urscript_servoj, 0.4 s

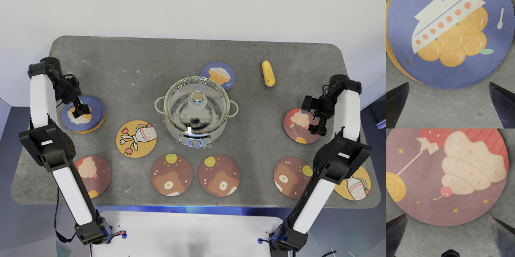R joints -19 134 124 -78 5 -85, 432 -472 58, -3 -9 -100, 91 -41 1, 88. L joints 21 136 129 -78 12 -101, 465 438 70, 11 -18 -98, 85 53 0, 88. Camera 10 30 944, 39 -2 -92, 3 -100 3
servoj([-0.3272, 2.3438, 2.1702, -1.3595, 0.0935, -1.4850]) # right
rq_move(0) # right
servoj([0.3599, 2.3792, 2.2506, -1.3594, 0.2049, -1.7668]) # left
rq_move(0) # left

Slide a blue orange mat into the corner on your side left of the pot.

servoj([-0.3283, 2.3417, 2.1737, -1.3836, 0.1004, -1.4927]) # right
servoj([0.3576, 2.3916, 2.2504, -1.3547, 0.1979, -1.7666]) # left
